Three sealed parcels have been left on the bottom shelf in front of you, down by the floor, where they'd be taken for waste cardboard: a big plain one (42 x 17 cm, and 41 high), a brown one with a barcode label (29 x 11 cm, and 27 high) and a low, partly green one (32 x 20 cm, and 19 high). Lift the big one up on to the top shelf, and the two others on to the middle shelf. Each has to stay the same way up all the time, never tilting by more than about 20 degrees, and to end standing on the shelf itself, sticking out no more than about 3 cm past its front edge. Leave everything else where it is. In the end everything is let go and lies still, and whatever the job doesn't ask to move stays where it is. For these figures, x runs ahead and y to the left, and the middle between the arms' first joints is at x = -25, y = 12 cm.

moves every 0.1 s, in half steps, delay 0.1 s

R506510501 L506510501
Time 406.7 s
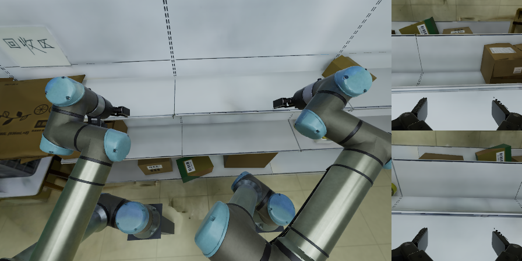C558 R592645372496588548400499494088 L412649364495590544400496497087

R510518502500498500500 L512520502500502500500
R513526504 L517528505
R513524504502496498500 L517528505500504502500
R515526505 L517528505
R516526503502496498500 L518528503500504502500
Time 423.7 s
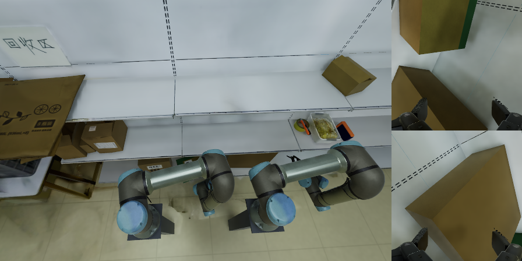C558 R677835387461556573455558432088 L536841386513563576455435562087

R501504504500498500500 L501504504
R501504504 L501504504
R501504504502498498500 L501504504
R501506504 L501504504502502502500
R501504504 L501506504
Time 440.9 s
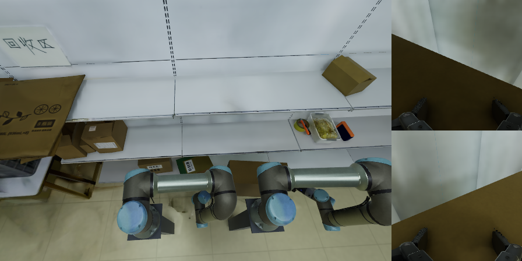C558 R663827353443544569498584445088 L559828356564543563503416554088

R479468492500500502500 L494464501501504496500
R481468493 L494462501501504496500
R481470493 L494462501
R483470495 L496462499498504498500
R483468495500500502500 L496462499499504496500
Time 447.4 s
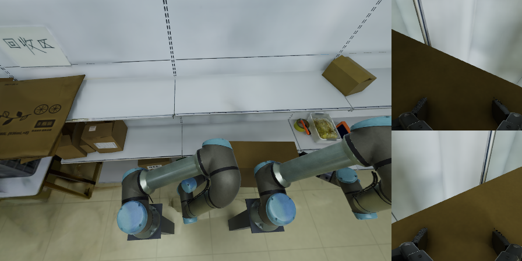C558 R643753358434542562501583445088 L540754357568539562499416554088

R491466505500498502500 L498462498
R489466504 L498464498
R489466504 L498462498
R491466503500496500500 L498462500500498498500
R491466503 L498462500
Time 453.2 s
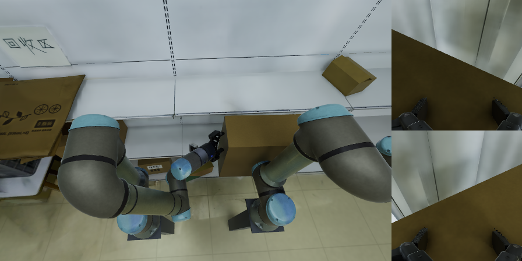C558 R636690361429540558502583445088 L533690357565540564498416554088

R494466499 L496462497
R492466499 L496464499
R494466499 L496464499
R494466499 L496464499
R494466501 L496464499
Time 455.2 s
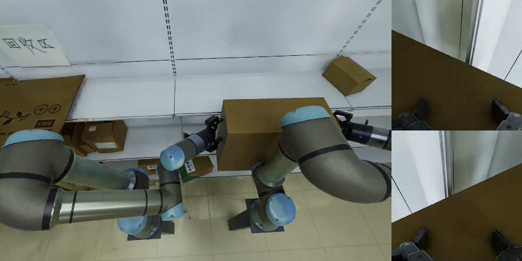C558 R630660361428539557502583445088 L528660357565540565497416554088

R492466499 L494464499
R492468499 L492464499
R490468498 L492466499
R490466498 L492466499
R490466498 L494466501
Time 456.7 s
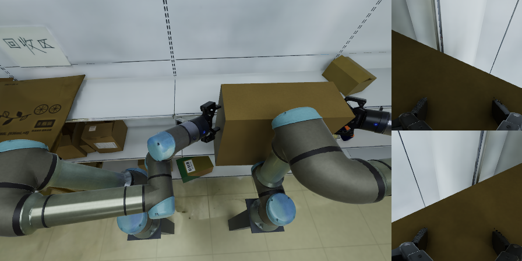C558 R625638361427539556502583445088 L522638356565540565497416554088

R490468498 L492466499
R488466498 L492466499
R490466498 L492466499
R490466498 L492466499
R490468498 L490466498
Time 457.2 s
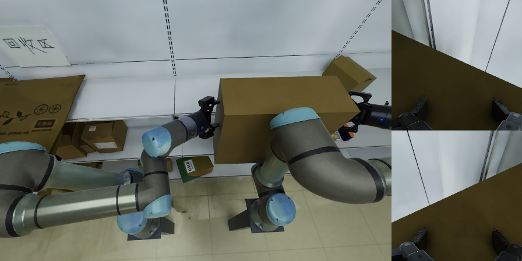C558 R624632360427539556502583445088 L521632356565540565497416554088

R490466498 L492466499
R488466500 L490466498500498500500
R488466500 L492466499
R488468500 L490466498
R490468498 L492466499
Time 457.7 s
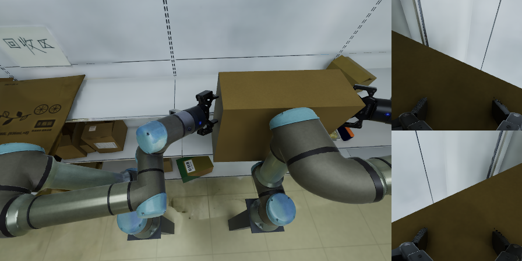C558 R622625360427539556502583445088 L519625356564540566497416554088

R490466498 L492466499
R488466498 L492466499
R488466498 L492466499
R488468498 L490466498
R488466498 L492466501
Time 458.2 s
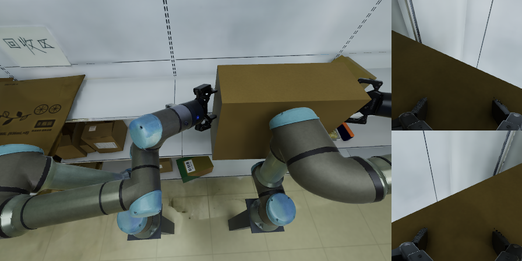C558 R619617360427539556502584445088 L517617356564540566497416554088

R488468498 L492466501
R490466500 L492468501
R490468500 L492468499
R490466500 L492468499
R490468500 L492466501
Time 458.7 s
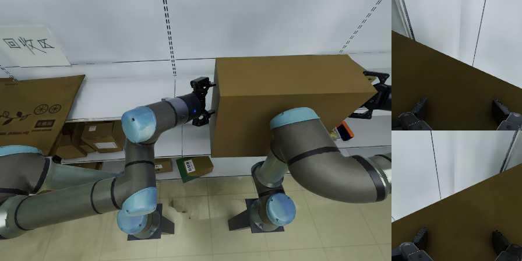C558 R617610360427539556502584445088 L515610356564540566497416554088

R488466502 L492466501
R488468502 L492466501
R489468502 L492468501
R489468502 L491468503
R489466502 L491468503
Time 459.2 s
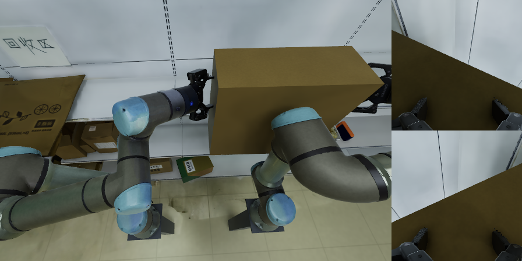C558 R615603361427539556502583445088 L512602356564540566497416554088

R489466504 L493468505
R489468504 L493470505
R489468506 L493470505
R489468504 L493470505
R491468507 L493468507
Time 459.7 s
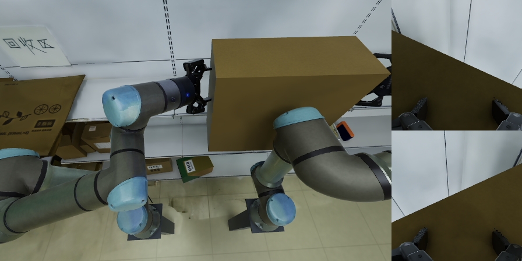C558 R613596362427539556502583445088 L511596357564540566497416554088

R491468507 L493470507
R490468509500498502500 L493470507
R490468509 L494470509
R490470509 L494470511
R490470511 L494470511
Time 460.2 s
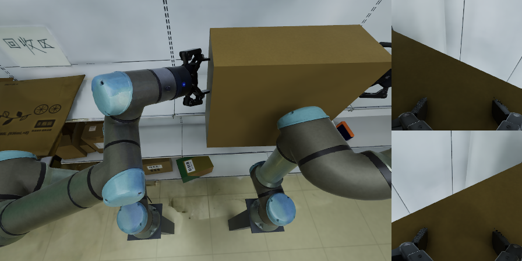C558 R612589363426538556502583445088 L509589359564540566497416554088

R490470513 L494472511
R490468513 L494472513
R489470514 L493474515
R491472517 L493472517
R491474519 L495474517
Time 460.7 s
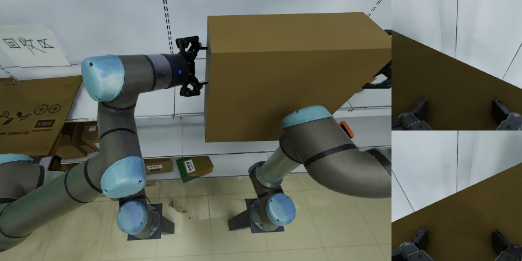C558 R610582367426538556502583445088 L507582362564540566497416554088

R493474519 L497476520500500502500
R492474521 L496478522
R492476523 L496478524
R492480525 L496482526
R493482527 L497484528
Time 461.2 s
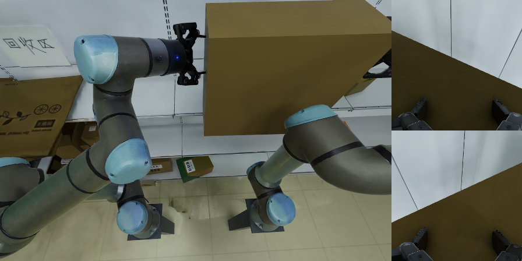C558 R608577371426539556502583445088 L506577367564541566497416554088

R495484528 L499486530
R497486530 L499488530
R497490532 L499492532
R497492532 L501494533
R499496532 L503496533
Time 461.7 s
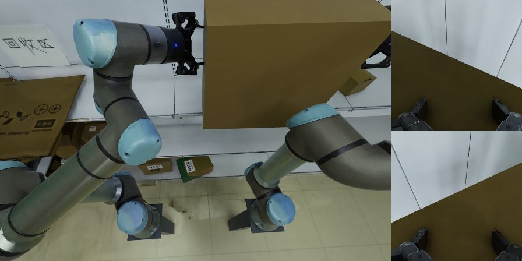C558 R608575378426538555502583445088 L505575374564541566497416555088

R499500532 L503498533
R498502534 L503502533
R499502532 L503504533
R501504533 L505506533
R501506531 L505506533
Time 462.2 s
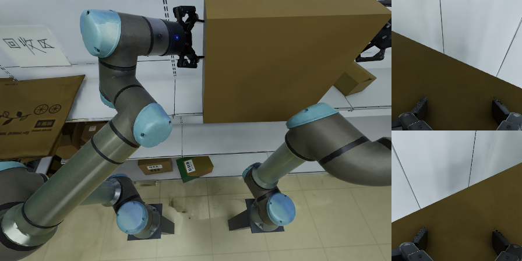C558 R608575386426539556502583445088 L506575382564541566497416555088

R501508533 L505508533
R501508531 L505508531
R501508533 L505510531
R503510531 L505508531
R501510531 L505510531
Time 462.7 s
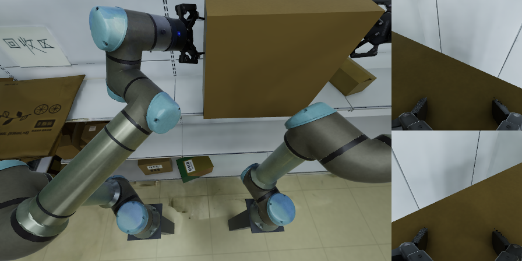C558 R609577393426539556502583445088 L506577388563541566497416555088

R501510531 L505510531
R501510531 L505510531
R501512531 L505510531
R501512531 L505510529
R501512531 L503512529
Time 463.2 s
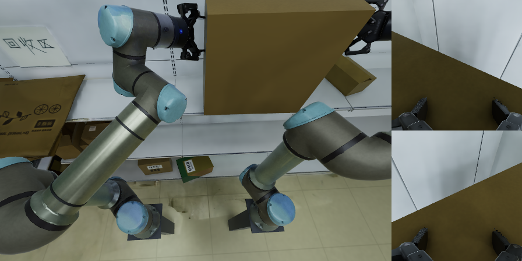C558 R609580400426539556502583445088 L507579395563541566497416555088

R501512531 L505512529
R501512531 L505512531
R503514531 L505512531
R501514531 L503514529
R501514531 L503514529
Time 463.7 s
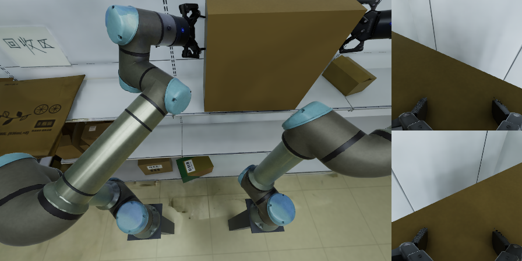C558 R610583407426539555502583445088 L508583403564541566497416555088

R501514529 L504514527
R502516527 L506516527
R502516525 L504514523
R501512520 L503512519
R499510516 L503510517
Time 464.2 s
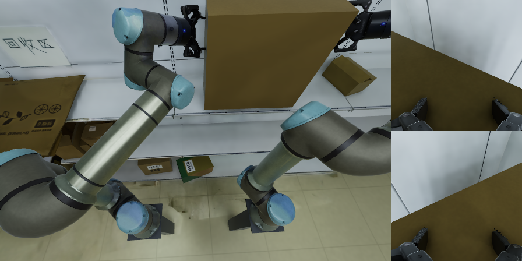C558 R611586412426539555502583445088 L508586408564541566497416555088

R500512514 L504512515
R500514514 L504514515
R500512514 L502512512
R500508512 L502512512
R498506510 L502510511
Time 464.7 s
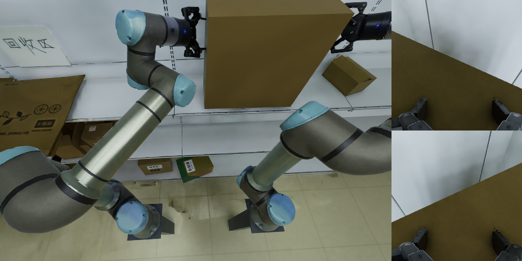C558 R611588415426539555502583445088 L508588411564541566497416554088

R499508508 L503512507
R499510508 L503512507
R499508506 L501512504
R497506504 L501510504
R497506504 L501510504
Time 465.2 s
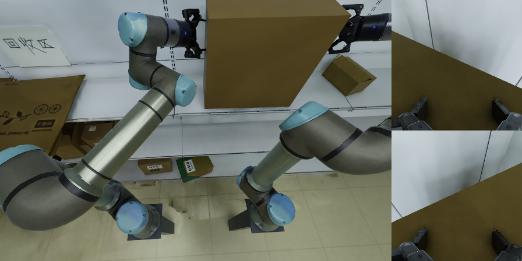C558 R611591417426539555502583445088 L509590412564541566497416554088

R497506504 L501508504
R497504504 L501508504
R498502502 L502508502
R498502502 L502508502
R498504502 L502508502
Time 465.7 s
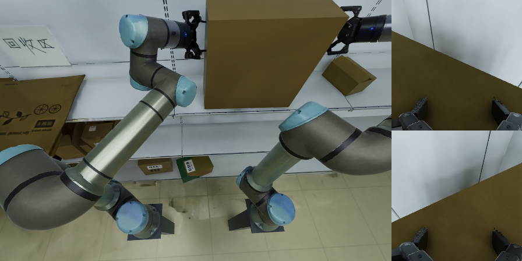C558 R611592417426539555502583445088 L509591413564541566497416554088

R498504502 L501508504
R498502502 L501508504
R498502502 L501508504
L502506502
R498502502 L502506500
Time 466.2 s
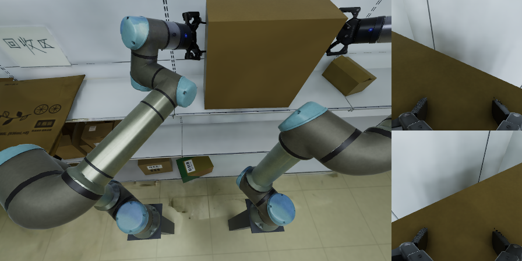C558 R611593418426539555502583445088 L509593414564541566497416554088

R498502502 L502506500
R498504502 L502508500
R498504500 L500506500
L500506500
L500504500
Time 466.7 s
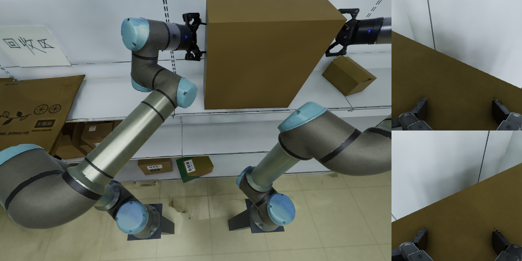C558 R611594418426539555502583445088 L509593414564541566497416554088

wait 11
R506498499 L492502499
R514498500 L484502499
R518498501 L480502499
R521494493 L481496491
R521486485 L483488483
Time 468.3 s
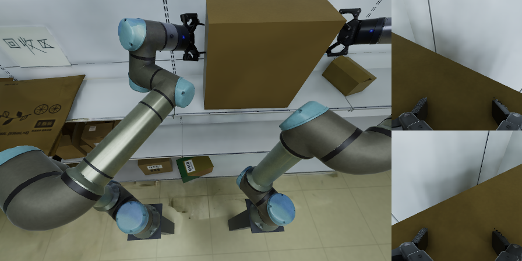C558 R614593417426539555502583445088 L506593413564541565497416555088

R522482479 L482484477
R519482481 L482482477
R519482481 L482482477
R521482481 L482482477
R514488486 L488488486
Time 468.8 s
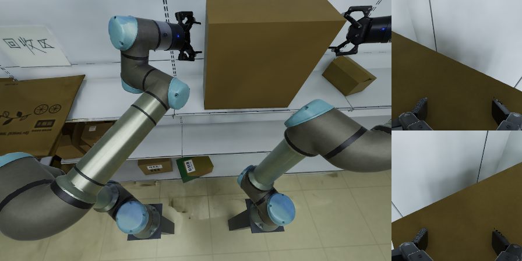C558 R618590413426539555502583445088 L503589408564541565497416555088

R509494493 L493496493
hold
hold
hold
hold
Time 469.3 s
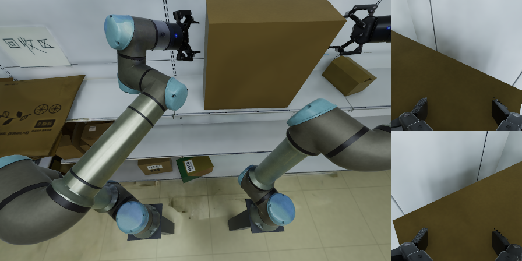C558 R619589412426539555502583445088 L502589407564541565498416555088

R503512496 L497510493
R502522490 L498520488
R500530486498498500500 L497528481
R501528484 L499528482
R501528484 L499526482
R501528484 L499526482
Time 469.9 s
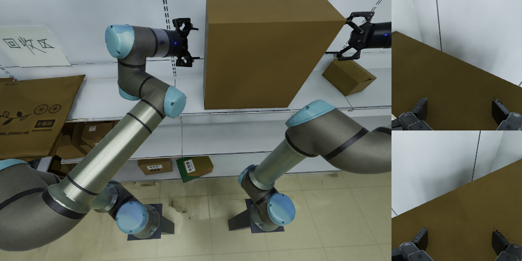C558 R619595410426539554503583444088 L501594404564541565498416555088

R501528484 L499526482498500500500
R500530486500498500500 L499528482
R501530484 L501528482
R500528486 L501528482
R501528484 L501528482498500502500
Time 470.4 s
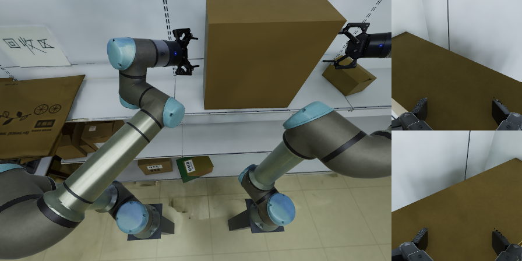C558 R620602406425539554503583444088 L501601400564541565497417555088

R500528486500498502500 L501528482
R499530484 L501528482
R498530486 L501530484
R500530486 L501528484498502500500
R500528486 L501528484
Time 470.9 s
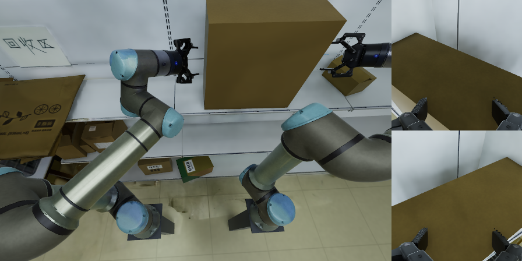C558 R620608403424538553503583444088 L501607396563542565498417556088

R501530484498500500500 L503528482
R499530484 L501528484
R498530486 L503528484498500502500
R498528486500498500500 L503528484
R500530486 L503528484
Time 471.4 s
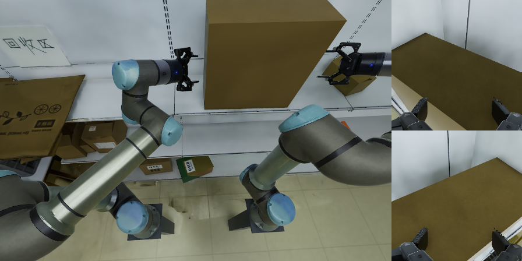C558 R620615400424539552503582443088 L501614392564544564499418557088

R501530484 L503530484498502500500
R498530486 L503528484
R498528486 L503528484
R498528486498498500500 L503528484498500502500
R500530486 L502528486
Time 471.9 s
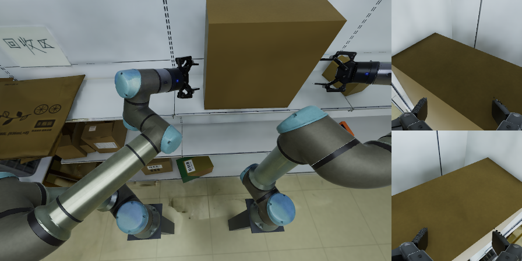C558 R620622397424539551504582443088 L501620389564545562500419558088

R498530486 L505530485
R498532486 L505530485
R498530486 L505528485498502500500
R498530486 L504528487
R498528486500498502500 L504528487496502501500
